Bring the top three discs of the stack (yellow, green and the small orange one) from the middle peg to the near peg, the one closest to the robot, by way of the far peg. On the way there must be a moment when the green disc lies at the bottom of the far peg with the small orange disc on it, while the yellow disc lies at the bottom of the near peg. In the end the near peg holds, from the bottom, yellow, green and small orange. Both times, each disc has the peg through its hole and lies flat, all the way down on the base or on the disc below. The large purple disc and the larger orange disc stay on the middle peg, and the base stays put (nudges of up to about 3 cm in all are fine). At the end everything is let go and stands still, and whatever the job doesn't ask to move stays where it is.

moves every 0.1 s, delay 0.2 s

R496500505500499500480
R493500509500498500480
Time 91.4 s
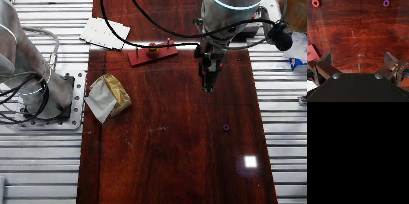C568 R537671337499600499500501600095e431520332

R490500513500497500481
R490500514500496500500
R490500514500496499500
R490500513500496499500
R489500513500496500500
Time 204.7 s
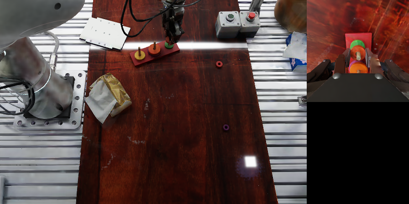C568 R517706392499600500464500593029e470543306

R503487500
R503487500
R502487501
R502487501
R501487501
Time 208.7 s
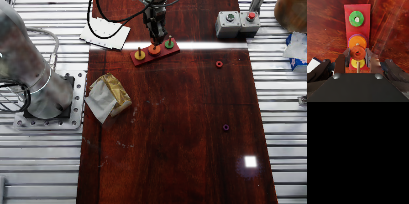C568 R503699386500600500463500593029e453533304

hold
hold
R499500500
hold
R499500500
hold
R500501500
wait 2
R500501500
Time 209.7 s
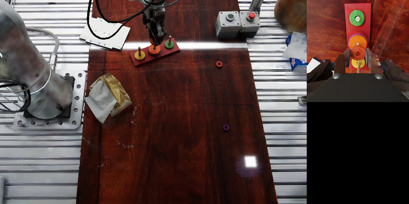C568 R503699386500600500463500593029e453533304

R500502500
hold
R499502500
R500500500
hold
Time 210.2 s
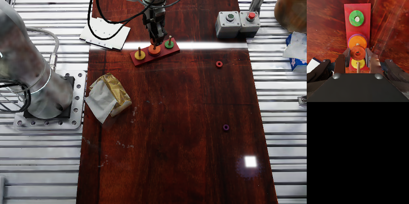C568 R503699386500600500463500593029e454534304

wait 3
R500500498
R500500498
R501500498
R501500500
hold
R501500502
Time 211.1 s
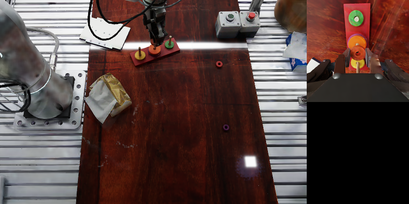C568 R503699386500600500463500593029e454534304

R500500503
R500500503
R499501502
R499501502
R499501501
R498500501
R498500500
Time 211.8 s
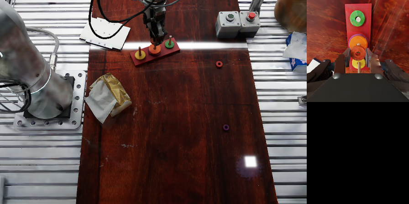C568 R503699387500600500463500593029e454534304

R498500499
R498500498
R499499497
R500499498
R501499500
R502499501
hold
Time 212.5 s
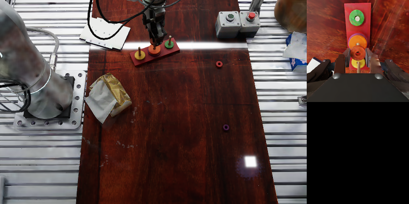C568 R503699386500600500464500593029e454534304

hold
R500501501
R500503501
R500500500
R500500500
hold
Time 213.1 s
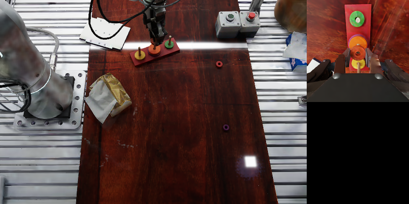C568 R503700386500600500463500593029e454534304

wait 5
R499500501
R497501501
R497503501
R498504501
R500504500
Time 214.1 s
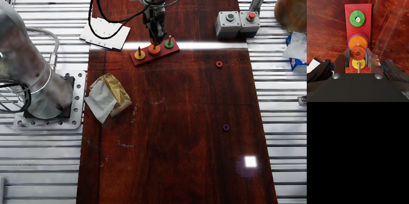C568 R503700387500600500463500593029e454534304

R501504500
R502504498
R502504497
R502505496
R501505497
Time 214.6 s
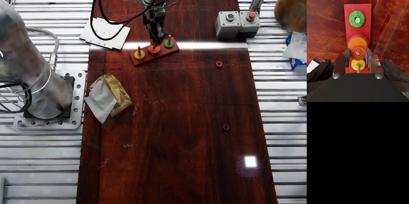C568 R503701387500600500463500593029e456534305

R500505497
R499504497
R498505497
R497505498
R496505498
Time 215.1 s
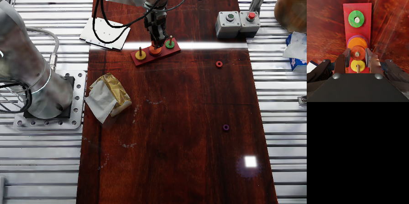C568 R504703386500600500463500593029e457535305

R496505499
R496505500
R496505500
R498505501
R500505501e507506496
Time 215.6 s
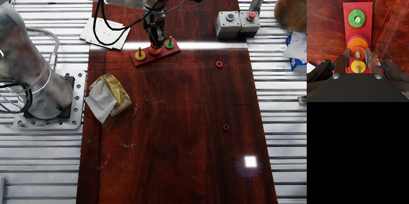C568 R503705386500600500463500593029e458536305

R501505501e507506496
R500503500
R500502499
R500503500
R500504500
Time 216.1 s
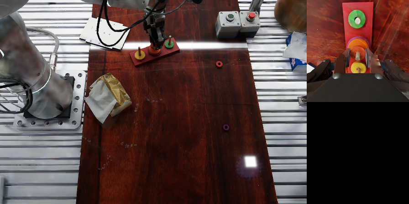C568 R503706387500600500463500593029e461537305

R500500500
R500500500
hold
hold
hold
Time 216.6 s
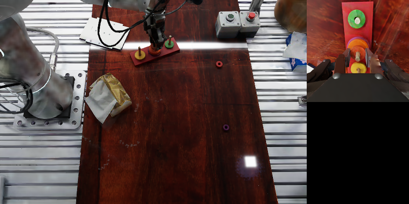C568 R503707387500600500463500593029e461538305

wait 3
R500501500
R499502499
R499503499
R498504498
R497504498
R497504498
R498504499
R499503499
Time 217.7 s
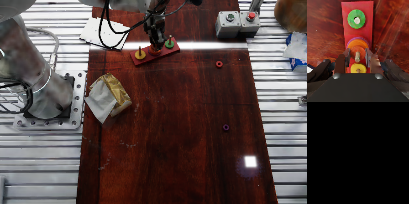C568 R503708387500600500463500593029e462538305

R499503499
R500503500
R500504500
R500504500
R500502499e504504495
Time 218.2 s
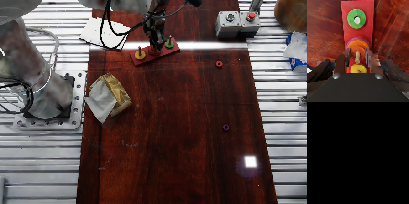C568 R503709387500600500463500593029e463538305

R500501499500500500515e502504494
R500500500500500500515
R500500500500500500515
R500500500500500500507
hold
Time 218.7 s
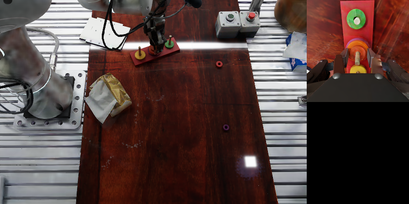C568 R503710386500600500463500593041e464540304

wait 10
R502492501
R504485502
R511486507
R516492509
R516498508
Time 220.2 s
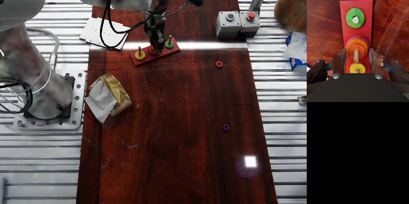C568 R504707386499600500463500593044e463539303

R515500508
R510500505
R511501504
R512501504
R513501505
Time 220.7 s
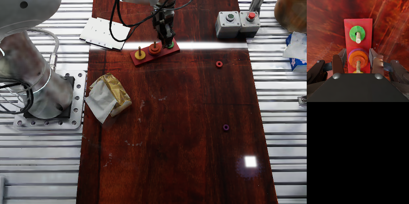C568 R510706390500600500463500593044e466541304

R512501505
R511501505500499500500
R506501503
R504504502
R503507500
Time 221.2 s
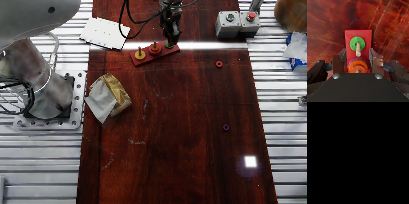C568 R516706392501600500462500593044e469543305

R503508500
R502506500
R501506500
R500506500
R499507499
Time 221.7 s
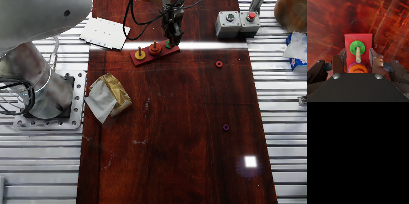C568 R517708392500600500462500593044e472544305

R499507499
R498507499
R498506499
R498506499
R499505499
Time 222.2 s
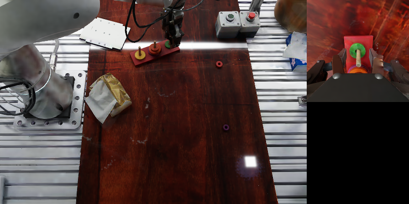C568 R518711393501600500462500593044e473546306

R498505499
R499504499
R498504499
R499504499
R498504500
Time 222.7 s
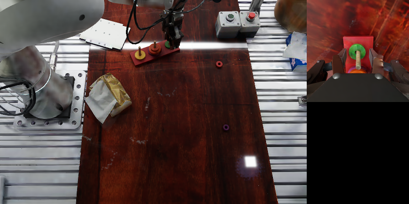C568 R518712392501600500462500593044e475546306

R498504500
R499504500
R499505499
R499505499
R499502499
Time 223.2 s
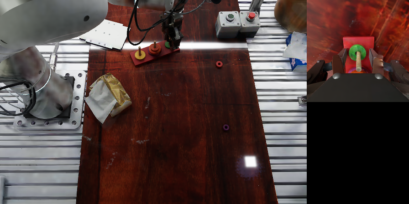C568 R517714393501600500462500593044e475547307

hold
R499500500500499500460
R499500500500499500460
R499500500500500500460
R499500500500500500465
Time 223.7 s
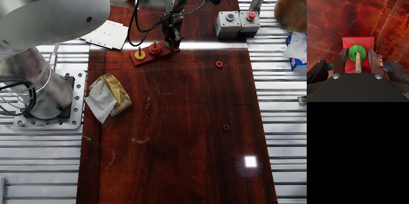C568 R517714392500600500462500593038e476547307

R499500500500500500465
R500500500500499500465
hold
hold
hold
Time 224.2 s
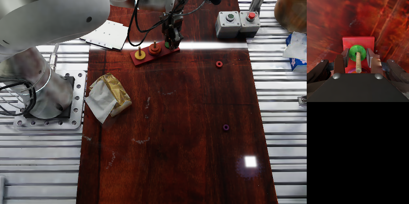C568 R517714392500600500462500592035e476547307

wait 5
R501496501
R502491502
R503488503
R503487503
R502488501
R502488501
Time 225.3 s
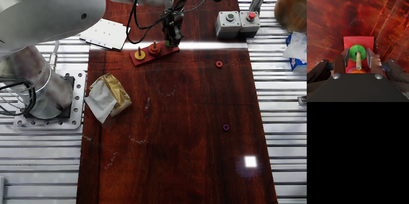C568 R517712393500600500461500592035e474546306

R501488501
R501487501
R501487501
R502487501
R502488501
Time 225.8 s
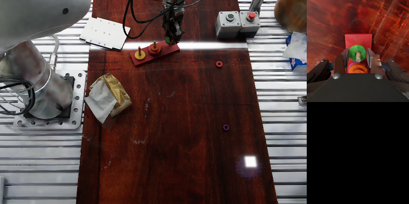C568 R517707393500600500461500592035e471544305

R502488501
R501488501
R502487501
R502487502
R502487502
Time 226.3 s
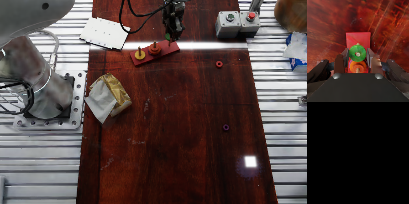C568 R517702393500600500461500592035e468542304

R499488501e489492502
R497488499e487491502
R493492496
R488497495
R484500493
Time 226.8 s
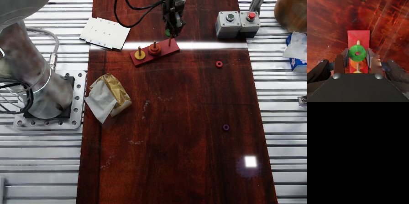C568 R517696393500600500461500592035e463538304

R484501493
R484501493
R484500493
R488500494
R488500495
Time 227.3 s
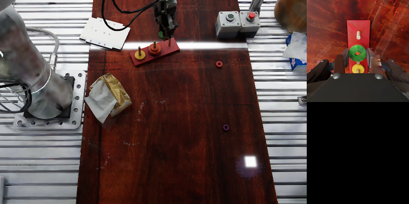C568 R511696390501600500461500592035e458536303

R487500495
R485501493
R484501493
R484501493
R484501493
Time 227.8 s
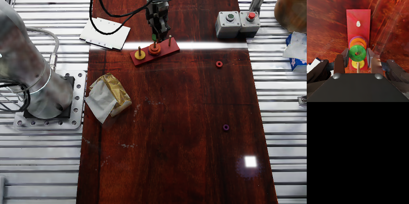C568 R505696387501600500461500592035e452533303

R488500495
R489500495
R489500496
R488501495
R489501495
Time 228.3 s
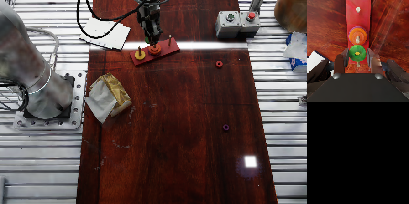C568 R499696385501600500461500592035e447531303

R490500495
R491500496
R492500497
R493500497
R494500497
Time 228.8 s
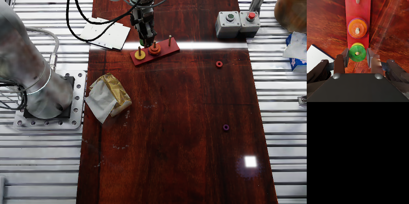C568 R494696383501600500461500592035e443530303

R494500498
R494500498
R495500498
R495501498
R497501499
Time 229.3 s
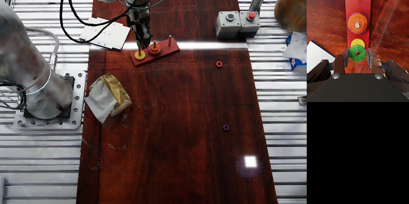C568 R492696382501600500461500592035e441529303

R497501499
R499502499
R499503499
R498503498
R498503498
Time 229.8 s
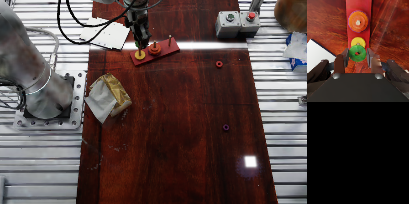C568 R491697382501600500461500592035e440529303

R498503499
R499503499
R498504499
R498504499
R498504498
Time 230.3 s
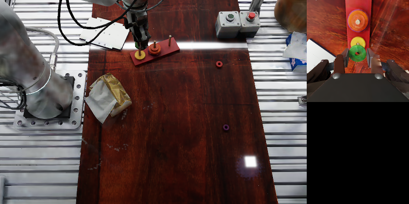C568 R490698381501600500461500592035e441529303

R498503498
R498503499
R498502500
hold
hold
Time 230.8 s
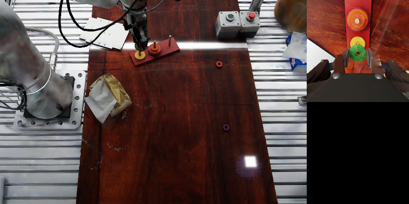C568 R490699381501600500461500592035e441529304

hold
R499501499
R499501498
R499501497
R499500498
hold
R500500499
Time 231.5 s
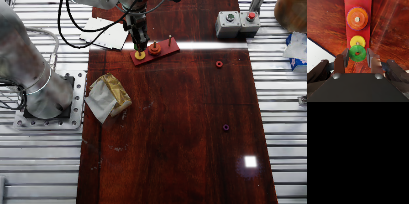C568 R489699381500600500461500592035e441529304

R500501499
hold
R500501499
R500501500
R500500500
hold
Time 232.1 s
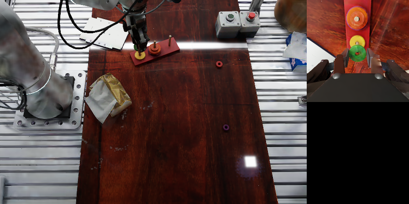C568 R489699380501600500461500592035e441529304

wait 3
R501500499
hold
R502500499
R502500500
R502500501
R501501502
R500502503
R499502503
R497501502
